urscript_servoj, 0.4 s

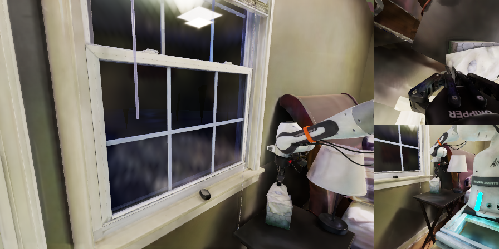R joints -65 51 36 -82 -31 125 -47, 573 -446 170, 2 0 -100, -41 91 -1, 9. Camera 224 542 680, 74 -65 -20, -66 -75 1
servoj([-1.1333, 0.8960, 0.6285, -1.4362, -0.5494, 2.1784, -0.8145])
rq_move(229)

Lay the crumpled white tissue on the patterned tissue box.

servoj([-1.0967, 0.9579, 0.6094, -1.3271, -0.5549, 2.1206, -0.8570])
rq_move(255)
